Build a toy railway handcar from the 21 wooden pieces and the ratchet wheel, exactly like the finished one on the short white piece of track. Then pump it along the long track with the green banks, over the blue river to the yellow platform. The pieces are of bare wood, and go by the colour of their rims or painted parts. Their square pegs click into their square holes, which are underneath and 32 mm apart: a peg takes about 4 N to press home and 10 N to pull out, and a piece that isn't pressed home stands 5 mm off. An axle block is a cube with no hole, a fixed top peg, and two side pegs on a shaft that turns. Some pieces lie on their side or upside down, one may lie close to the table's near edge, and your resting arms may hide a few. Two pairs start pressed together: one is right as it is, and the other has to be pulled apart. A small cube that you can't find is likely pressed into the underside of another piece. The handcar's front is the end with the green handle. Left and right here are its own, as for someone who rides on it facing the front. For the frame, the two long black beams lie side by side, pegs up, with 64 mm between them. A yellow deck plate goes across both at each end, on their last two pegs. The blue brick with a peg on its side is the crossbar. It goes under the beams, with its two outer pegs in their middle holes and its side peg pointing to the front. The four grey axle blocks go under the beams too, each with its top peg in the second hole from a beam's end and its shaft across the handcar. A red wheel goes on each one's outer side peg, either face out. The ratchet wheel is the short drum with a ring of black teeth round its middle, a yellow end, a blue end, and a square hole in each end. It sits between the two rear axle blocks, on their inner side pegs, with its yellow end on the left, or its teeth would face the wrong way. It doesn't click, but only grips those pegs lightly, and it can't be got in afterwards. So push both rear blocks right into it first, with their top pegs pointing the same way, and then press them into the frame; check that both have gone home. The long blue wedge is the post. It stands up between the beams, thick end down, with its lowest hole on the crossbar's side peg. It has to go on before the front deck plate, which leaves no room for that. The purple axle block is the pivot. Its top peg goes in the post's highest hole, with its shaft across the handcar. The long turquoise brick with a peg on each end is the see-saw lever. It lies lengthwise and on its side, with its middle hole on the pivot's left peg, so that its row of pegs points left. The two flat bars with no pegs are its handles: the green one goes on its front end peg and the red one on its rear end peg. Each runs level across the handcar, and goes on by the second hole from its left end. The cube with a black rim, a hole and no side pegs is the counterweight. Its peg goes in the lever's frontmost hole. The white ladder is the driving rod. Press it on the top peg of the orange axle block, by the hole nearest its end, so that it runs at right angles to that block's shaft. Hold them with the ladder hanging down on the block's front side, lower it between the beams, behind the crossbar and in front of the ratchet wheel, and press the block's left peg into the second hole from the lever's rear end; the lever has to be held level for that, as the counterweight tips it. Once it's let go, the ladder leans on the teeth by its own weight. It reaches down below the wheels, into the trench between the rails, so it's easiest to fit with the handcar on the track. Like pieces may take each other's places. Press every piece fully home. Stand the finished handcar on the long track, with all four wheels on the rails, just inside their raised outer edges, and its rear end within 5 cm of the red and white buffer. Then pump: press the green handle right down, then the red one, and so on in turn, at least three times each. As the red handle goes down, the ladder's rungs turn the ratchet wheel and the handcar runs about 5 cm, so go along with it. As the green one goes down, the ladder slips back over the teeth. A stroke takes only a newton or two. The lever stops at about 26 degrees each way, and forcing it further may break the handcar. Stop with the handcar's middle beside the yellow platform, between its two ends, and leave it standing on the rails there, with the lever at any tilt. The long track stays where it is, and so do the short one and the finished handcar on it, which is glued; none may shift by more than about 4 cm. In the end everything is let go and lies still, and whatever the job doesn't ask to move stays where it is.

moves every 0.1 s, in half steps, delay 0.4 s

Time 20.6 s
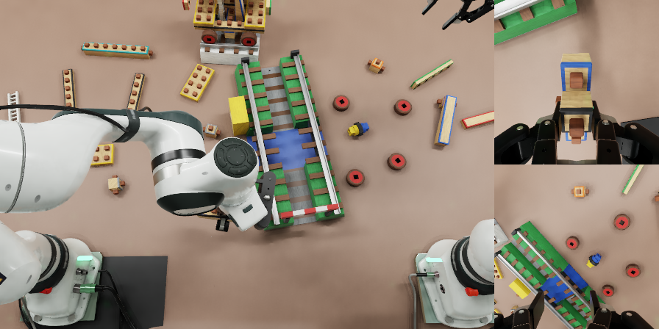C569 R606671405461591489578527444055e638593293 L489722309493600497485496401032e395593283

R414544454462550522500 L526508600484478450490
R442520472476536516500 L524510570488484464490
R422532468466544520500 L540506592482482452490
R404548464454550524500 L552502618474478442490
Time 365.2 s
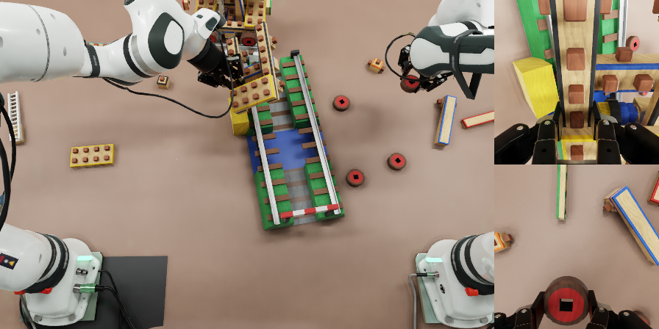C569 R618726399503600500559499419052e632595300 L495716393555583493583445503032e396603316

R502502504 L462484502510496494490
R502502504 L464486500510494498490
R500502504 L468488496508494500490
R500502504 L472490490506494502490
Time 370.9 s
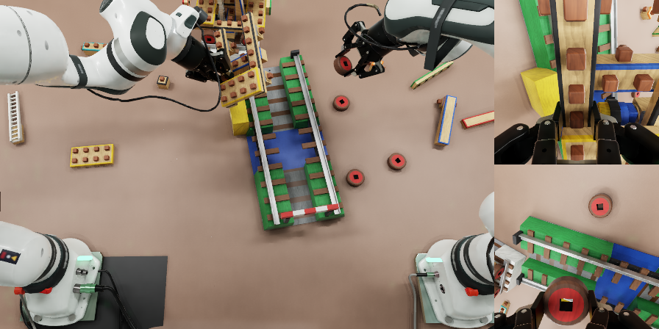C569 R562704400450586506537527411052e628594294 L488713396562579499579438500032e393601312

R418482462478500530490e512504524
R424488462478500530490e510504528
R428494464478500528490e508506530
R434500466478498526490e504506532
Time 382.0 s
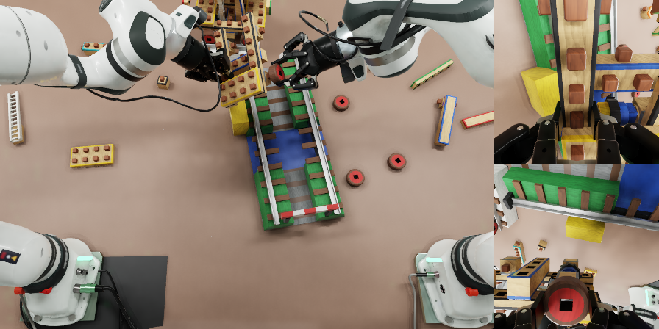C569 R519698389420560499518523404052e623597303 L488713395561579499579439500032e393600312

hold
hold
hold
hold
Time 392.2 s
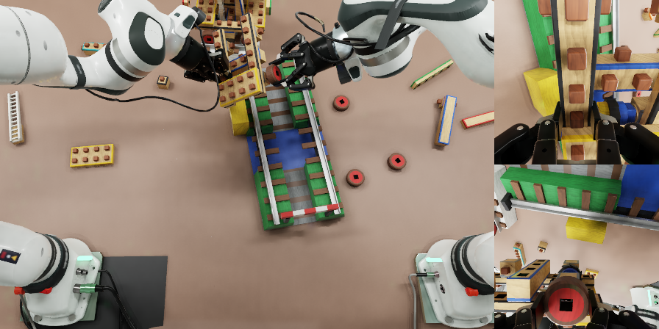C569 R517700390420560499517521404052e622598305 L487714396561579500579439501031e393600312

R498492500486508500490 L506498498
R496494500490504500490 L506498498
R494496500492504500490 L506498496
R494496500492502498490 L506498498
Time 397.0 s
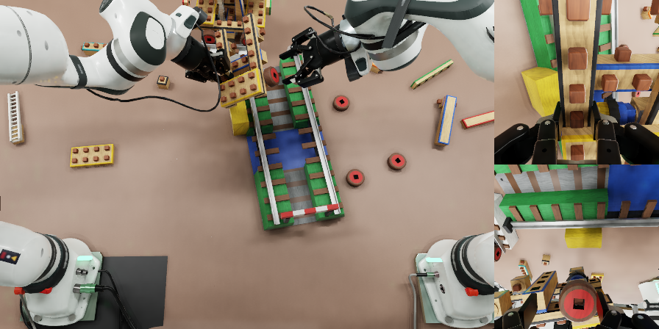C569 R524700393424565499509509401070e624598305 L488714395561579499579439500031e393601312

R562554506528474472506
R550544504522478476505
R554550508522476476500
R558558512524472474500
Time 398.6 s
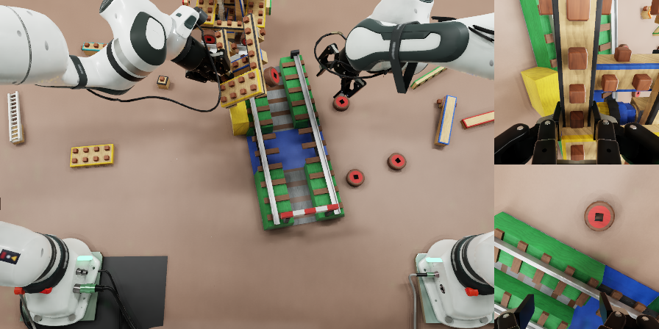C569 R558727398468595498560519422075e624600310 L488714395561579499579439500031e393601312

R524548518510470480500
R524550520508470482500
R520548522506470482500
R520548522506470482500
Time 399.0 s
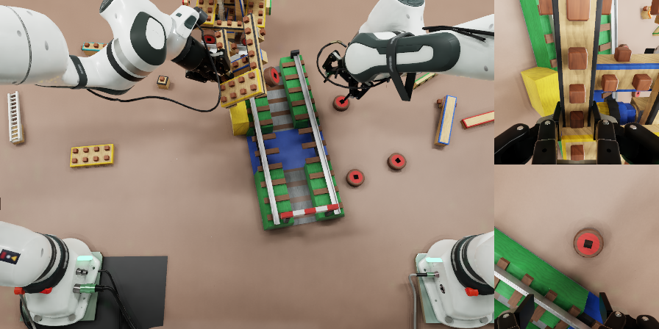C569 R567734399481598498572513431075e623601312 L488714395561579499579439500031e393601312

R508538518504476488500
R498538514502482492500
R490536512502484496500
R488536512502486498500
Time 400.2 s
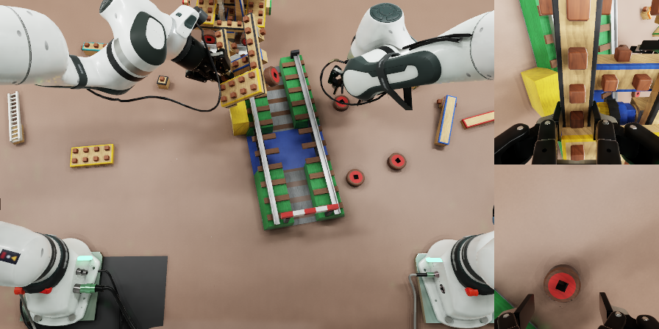C569 R578749401500600499585499447075e619607320 L488713396561579499579439500031e393601312

R482510512504490502500
R482508512504490502500
R482508510504490502500
R484510508502492502500
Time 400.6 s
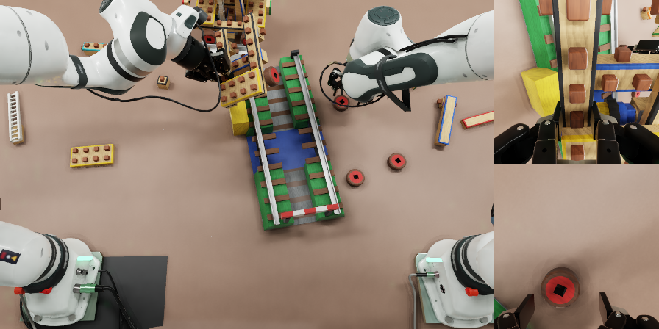C569 R578751401501600499585498448075e618608321 L488713396561579499579439500031e393601312

R488508504
R494506504
hold
hold
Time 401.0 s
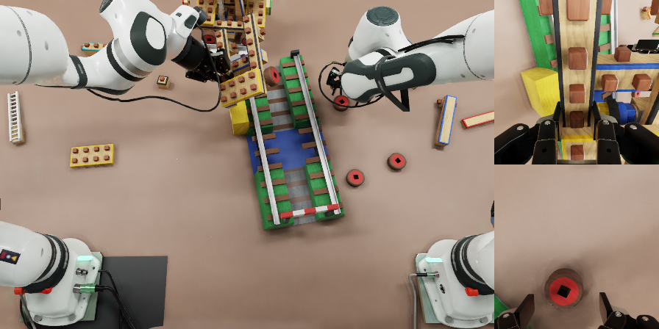C569 R577751402501600500587499450075e618608322 L488713396561579499579439500031e393601312

R500496498
R498496496
R498496496
R498496496
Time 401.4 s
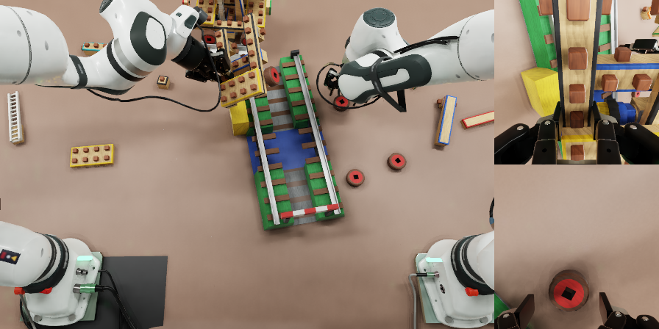C569 R576752403501600500588499452075e617609323 L488713396561579499579439500031e393601312

R498496496
R498496496
R498496496
R500496496
R500508496
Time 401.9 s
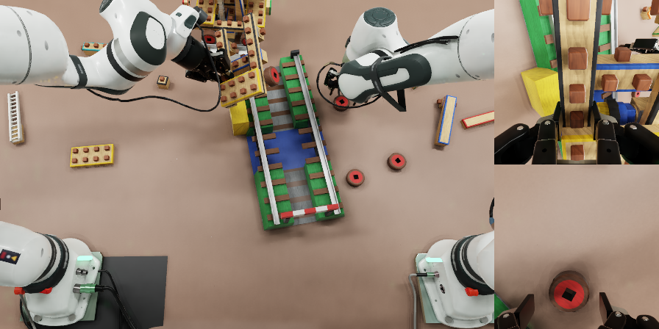C569 R576752403501600500588500452075e617609323 L488713396561579499579439500031e393601312

R502518496500500500500
R502524496502502498500
R502526496
R502530496
R502530496
R504530498
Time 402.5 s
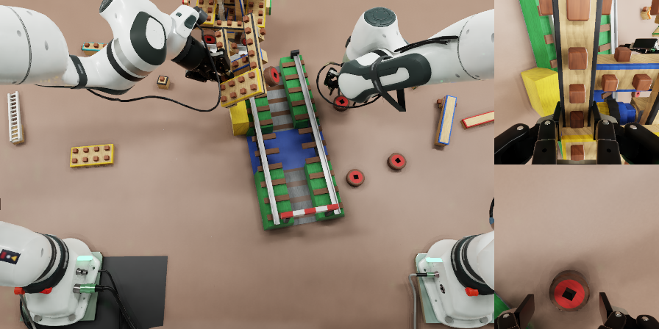C569 R576752403500600500587500451075e617609323 L488713396561579499579439500031e393601312

R504528498
R504526500
R504524500
R504520500
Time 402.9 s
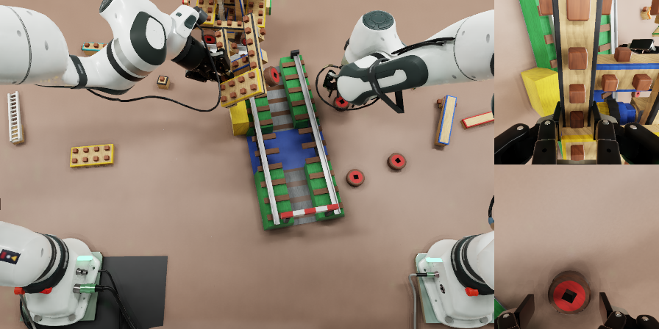C569 R576755402500600500588500452075e616610324 L488713396561579499579439500031e393601312

R504518500
R504514500
R504512502
R504512502
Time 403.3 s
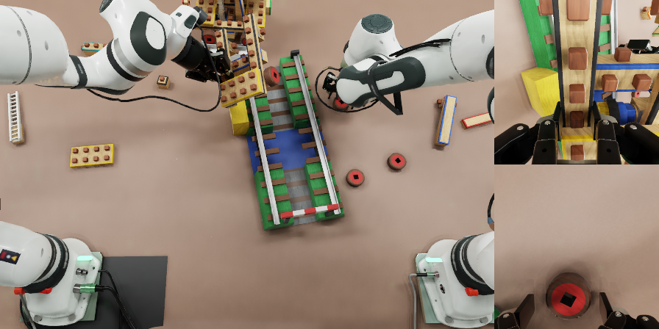C569 R576757402500600500588500452075e615611325 L488713396561579499579439500031e393601312

R504512502
R504510500
R502508498
R502504498
hold
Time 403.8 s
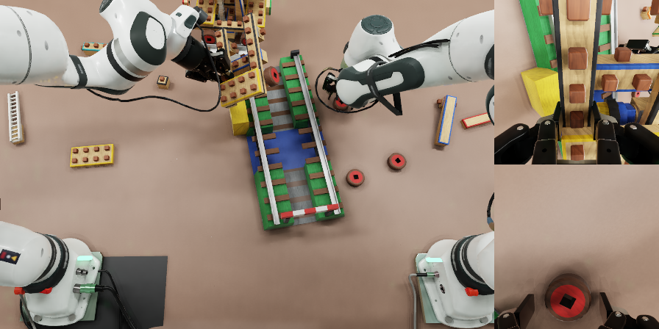C569 R576758402500600500588500452075e615612325 L488713396561579499579439500031e393601312

hold
R504498500
R504498500
hold
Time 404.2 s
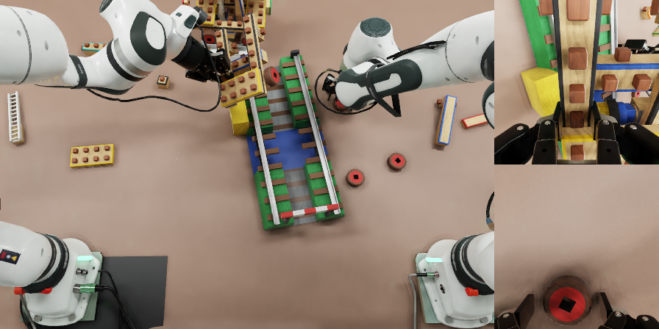C569 R576759402501600501587500451075e614612326 L488713396561579499579439500031e393601312

hold
hold
hold
hold
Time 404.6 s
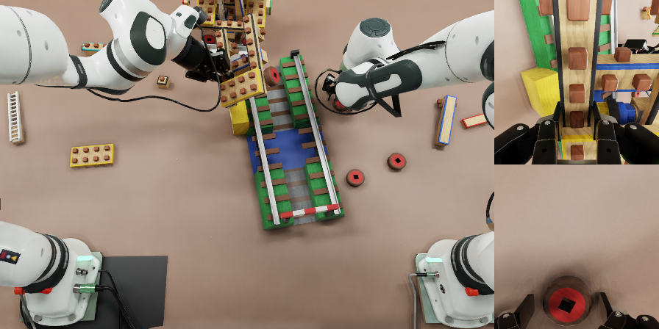C569 R576759402501600501587500450075e614612326 L488713396561579499579439500031e393601312

R502498498500500500460
R500498500500500500460
R500498500500500500460
R500496500500500500460
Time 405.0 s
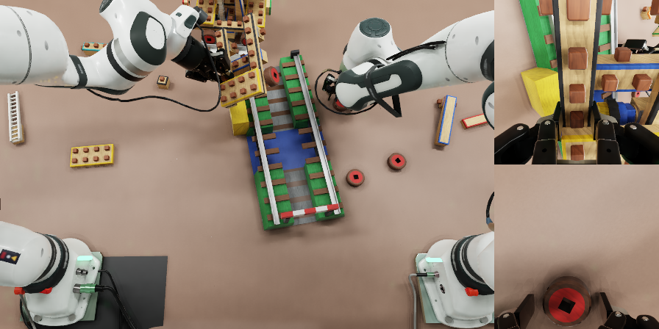C569 R576759402501600501587499451075e614612326 L488713396561579499579439500031e393601312

R500496500500500500460
R500496500500500500460
R500496500500500500460
hold
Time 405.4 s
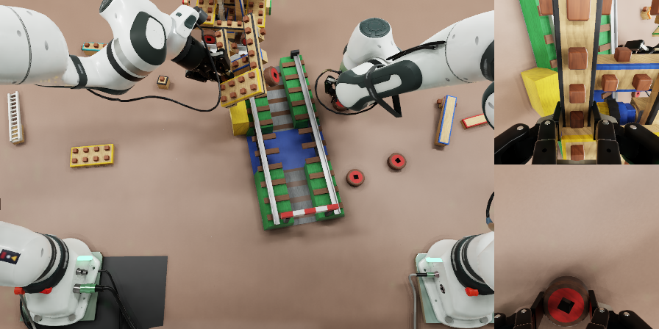C569 R576759402501600501587499451052e614612326 L488713396561579499579439500031e393601312

hold
hold
hold
hold
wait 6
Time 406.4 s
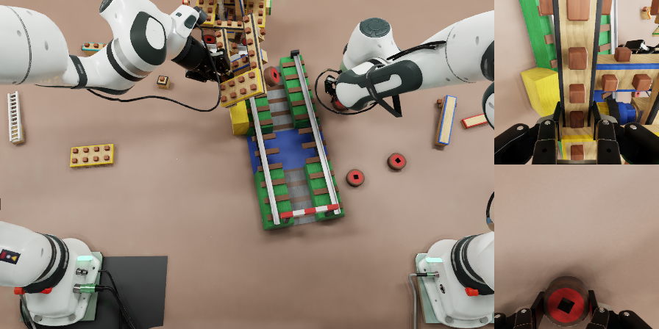C569 R576759403501600501587499451052e614612326 L488713396561579499579439500031e393601312

R500470498
R500440498
R486406504500504508490
R472384508500508518490
R448374514496514532490
R428372514494516544490
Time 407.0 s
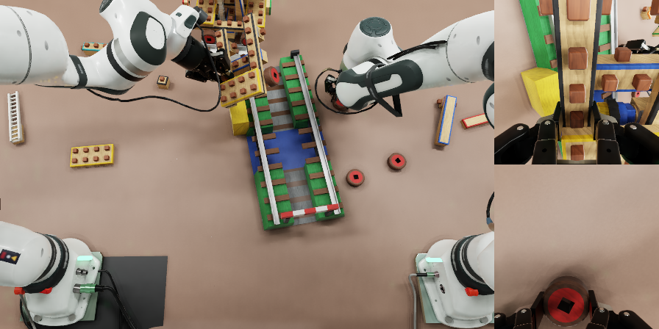C569 R576758403501600501587500451052e615611325 L488713396561579499579439500031e393601312

R418376520492516552490
R412378528492516554490
R408380534490514556490
R404380538490514556490
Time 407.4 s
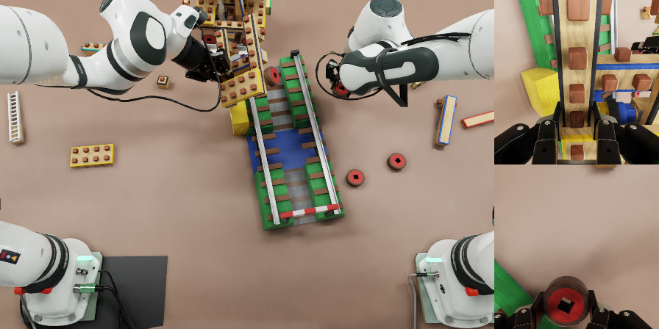C569 R572742405493600503584507446052e619606318 L488713396561579499579439500031e393601312

R400378540490514558490
R398376542488514558490
R398374542488512558490
R398372544488512560490
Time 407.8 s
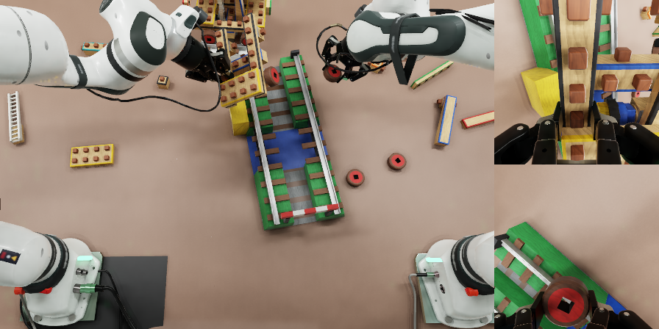C569 R560723408469595502573525437052e624601313 L488713396561579499579439500031e393601312

R400372546488512560490
R400370548486512560490
R414404542490508548490
R428438538494504536490
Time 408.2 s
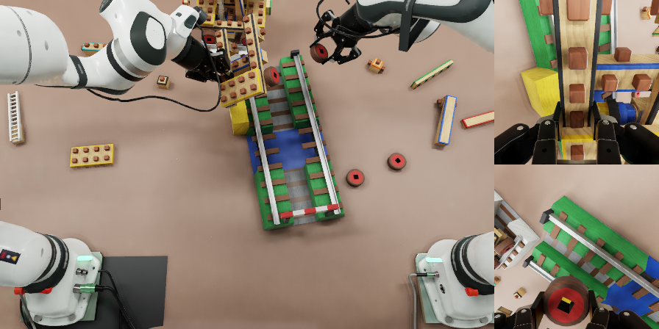C569 R547705412446584501558538428052e626600312 L488713396561579499579439500031e393601312

R442468532498502528490
R448486530498500522490
R454492532498500520490
R456492536498500520490
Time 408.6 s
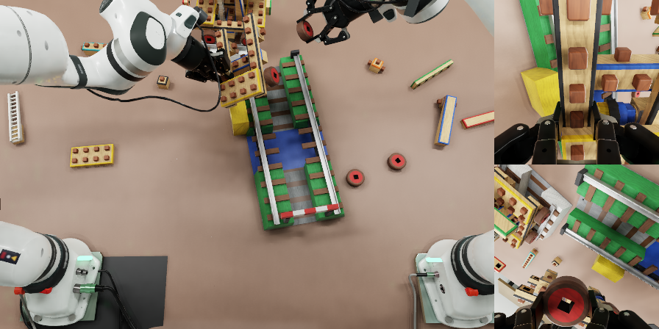C569 R536688416428570500543545422052e627600312 L488713396561579499579439500031e393601312

R458492536500500520490
R458490536500500520490
R460492534500500518490
R466492532500500516490
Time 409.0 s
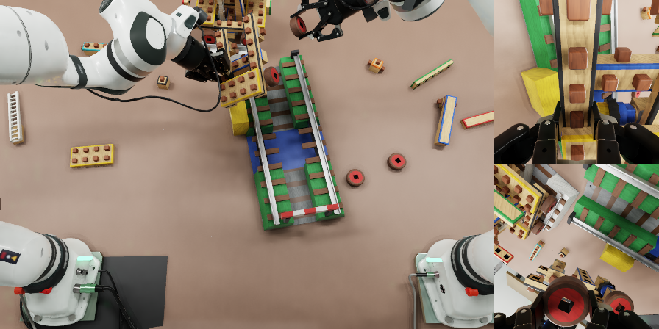C569 R531686416425566500540546420052e626601313 L488713396561579499579439500031e393601312

R470494532502500516490
R474494530502500516490
R476496530502500514490
R478496530502498514490
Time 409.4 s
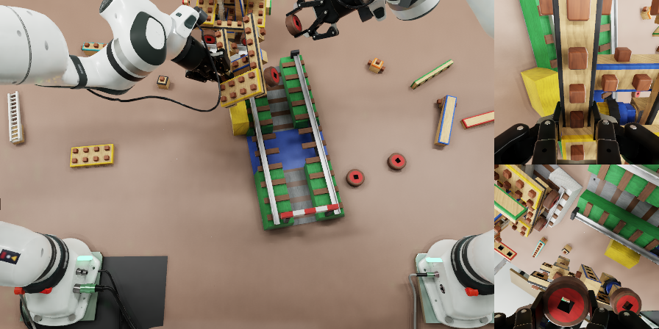C569 R529685416423564499538546420052e626602314 L488713396561579499579439500031e393601312

R478496530502498514490
R480498528502498512490
R486502520500498508490
R492502512
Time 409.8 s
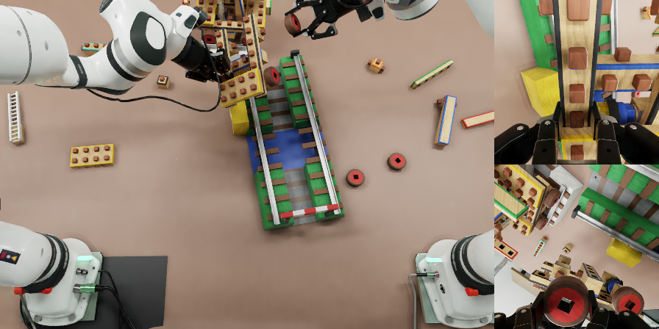C569 R528685417422563500538546420052e625602315 L488713396561579499579439500031e393601312

R496498502
R500496496
R502494492
R502496492
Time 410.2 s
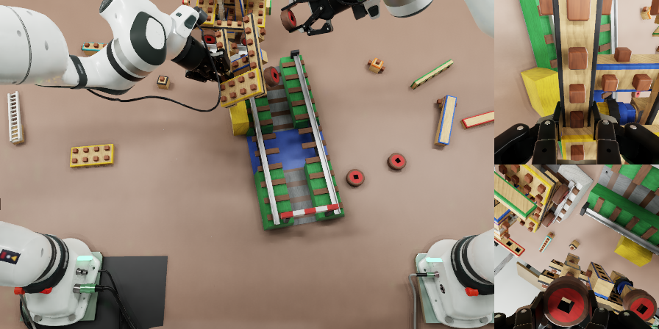C569 R526685420419559500536548420052e625604318 L488713396561579499579439500031e393601312

R504498492
R506498492
R506498494
R506498494
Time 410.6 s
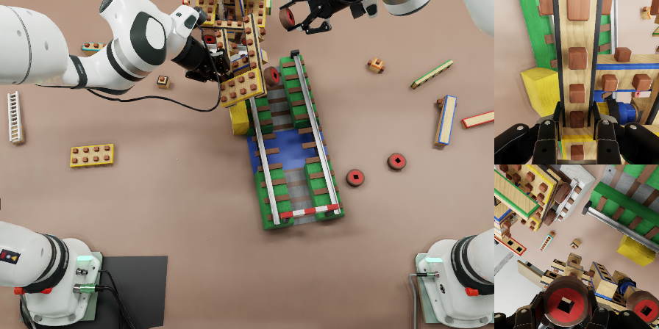C569 R525685421419558499536549420052e625605320 L488713396561579499579439500031e393601312

R506498494
R506498494
R506500494
R506502494
R506504494
R504504496
R504502498
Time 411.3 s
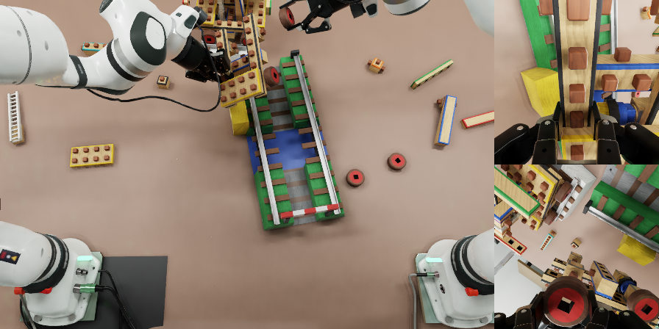C569 R525684421418558499536549420052e625605319 L488713396561579499579439500032e393601312

hold
hold
hold
hold
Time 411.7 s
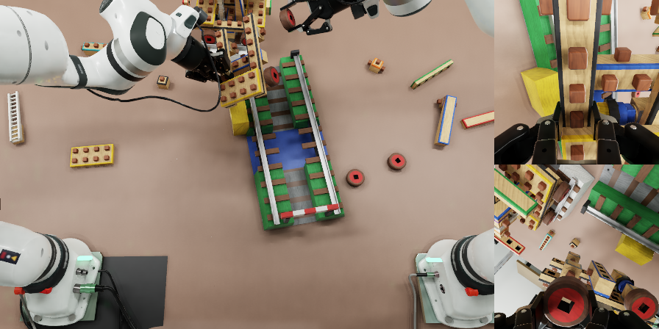C569 R525684420419558499536549420052e625604319 L488713396561579499579439500032e393601312

hold
R482512502496504500490
R468524502492508500490
R454532502488510500490
R446536506488512500490
R446538510488510502490
R456532514492508502490
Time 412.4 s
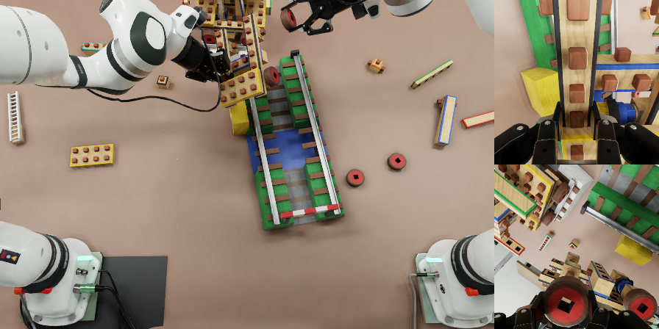C569 R525684420419559499536548420052e625604318 L488713396561579499579439500032e393601312

R462528518494506502490
R464522522496506502490
R462520524496506502490
R460518524496506504490
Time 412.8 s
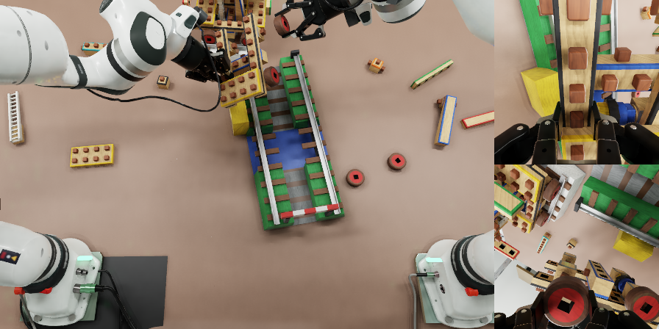C569 R521688418419559499533543416052e624605319 L488713396561579499579439500032e393601312

R458518524498506504490
R458518526
R460516526
R462514526
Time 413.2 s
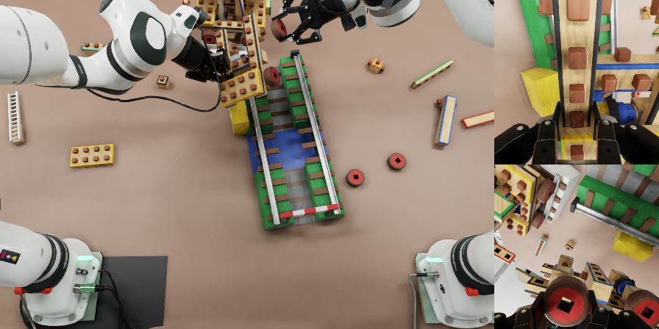C569 R520690417420560499532541415052e623605320 L488713396561579499579439500032e393601312

R466512526
R470510526
R472508526
R472508526
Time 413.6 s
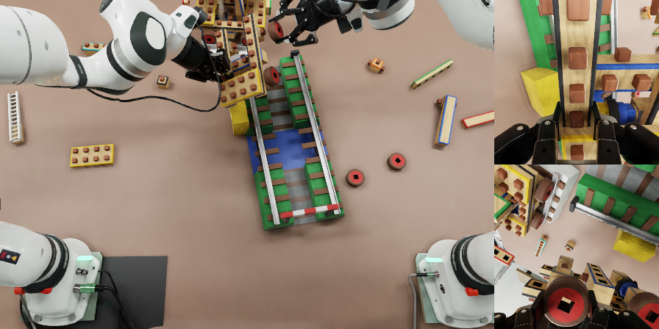C569 R518692417420559499531541414052e622606321 L488713396561579499579439500032e393601312

R474508522
R480506516
R488504510
R498498504
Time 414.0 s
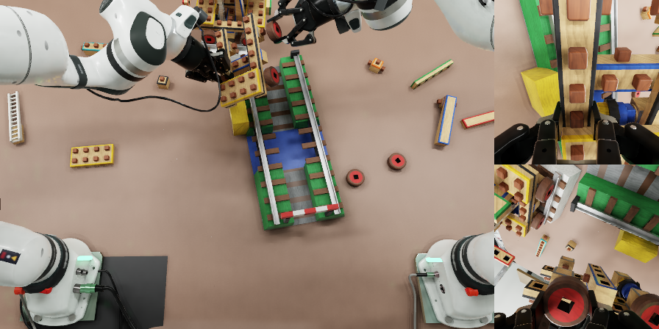C569 R516692418419559499531541414052e621607322 L488713396561579499579439500032e393601312

R502494500
R504494496
R504496494
R506498494
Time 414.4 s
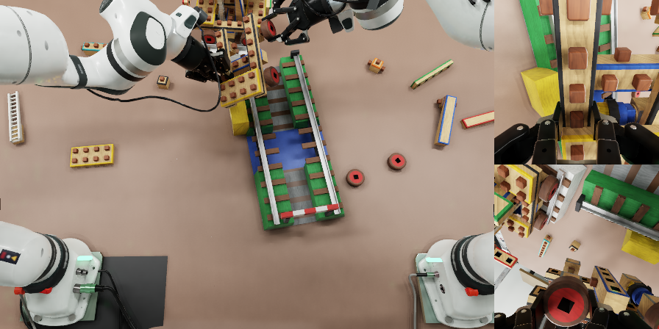C569 R513694421419558500529541414052e620609324 L488714396561579499579439500032e393601312

R506498494
R506498494
R506498494
R506498494
R506498494
R506498492
R506498492
R506500490
R506500490
R506502492
R504502494
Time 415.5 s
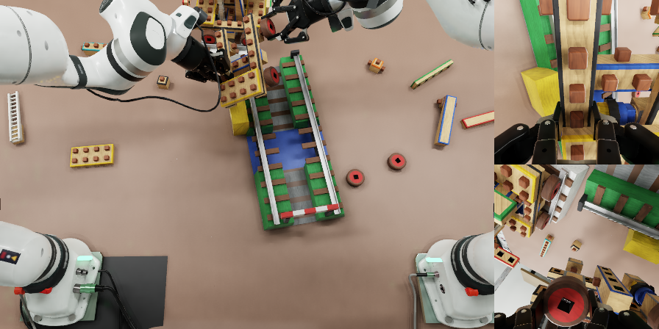C569 R513693421418558500529541414052e620610325 L488714395561579499579439500031e393601312

R504502496
hold
hold
hold
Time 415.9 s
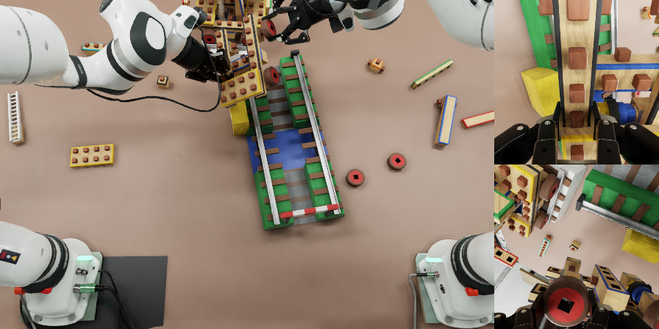C569 R513693420419558500529541414052e620609324 L488714395561579499579439500031e393601312

hold
hold
hold
hold
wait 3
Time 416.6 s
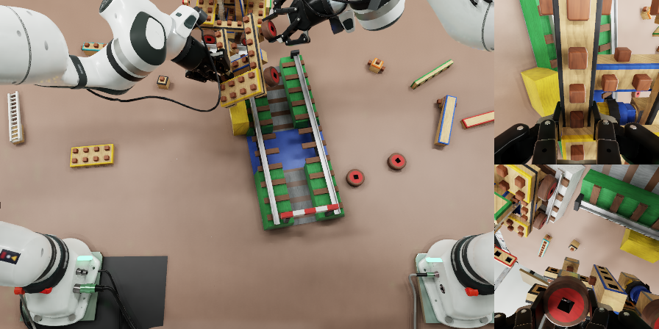C569 R514693420419558500529541414052e620609324 L488713396561579499579439500031e393601312

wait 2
R498500500
hold
R496500500
R496502500
R494502500
R494502500
R494504500
R494504502
R492504502
R492506502
R490506502
R490508502
R490508504500498500490
R490508506498496498490
R490508506498496502490
R490510506
R490510506500498504490
R490510506502502506490
R490510506502504502490
R492512506502506498490
R492510504500502494490
R492508502498500494490
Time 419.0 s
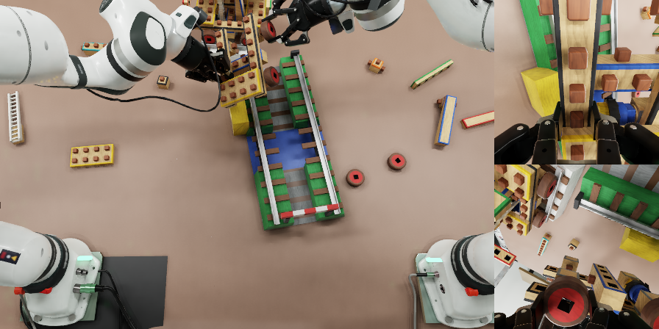C569 R513693419418557500529541414052e620609324 L488713396561579499579439500031e393601312

R492506502
R492506502498496496490
R492508502
R492506502
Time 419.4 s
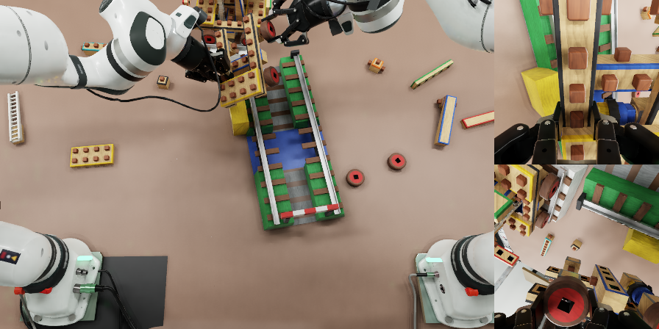C569 R513693420418557502528543414052e620609323 L488713396561579499579439500031e393601312

R490506502
R490504502
R490504504
R492506504
R494508504
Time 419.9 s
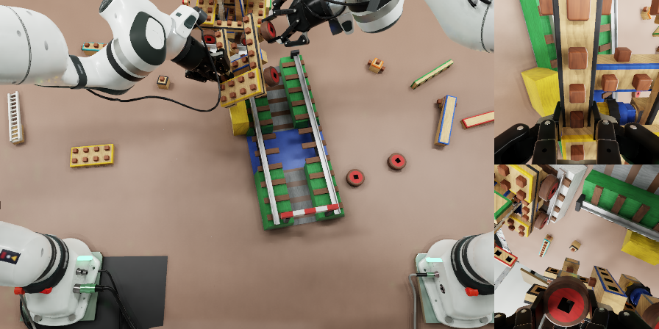C569 R513694419419558501529542414052e620609323 L488713396561579499579439500031e393601312

R494508504
R496506502 L502498498
R498506502 L504496498
L506496498
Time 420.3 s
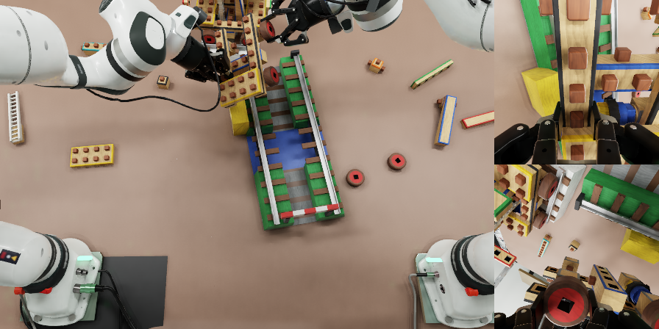C569 R513693419419559500530542414052e620609324 L488714396561579499579439500031e393601312

L506496498
L506496498
L506496498
L506496498
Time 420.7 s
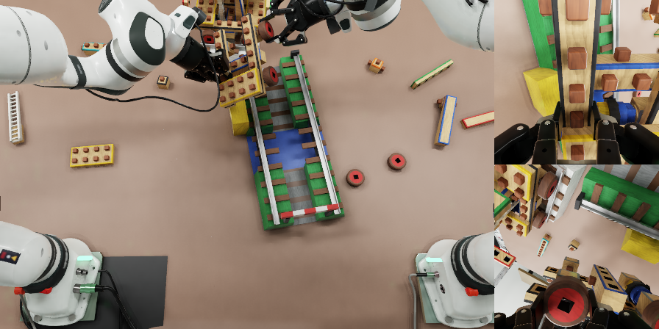C569 R512694420419558499530541414052e619610325 L487714396561579499579439501031e393601312

R500502500 L506496498
R500500502498498500490 L504496500
R500500502 L504496500
R498500502498498504490 L502496502
R498500502500500504490 L502496502
R498500504502504504490 L502496502
R498498504 L502496502
R496498504504506502490 L502496502
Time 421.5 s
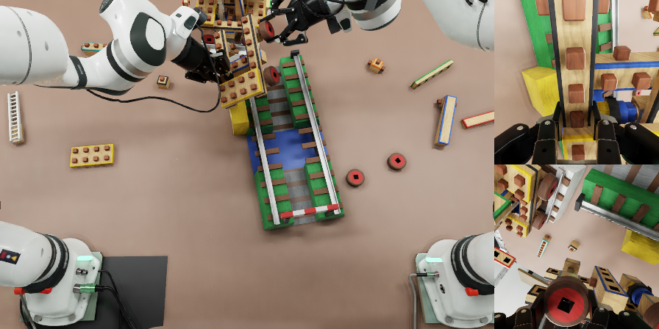C569 R512694420419558499530541414052e619610325 L488714395561579499579439500032e393601312

R496498506502506500490 L502496502
R496498506502504496490 L502496502
R496498504
R496498506498500496490
R496500506498498498490
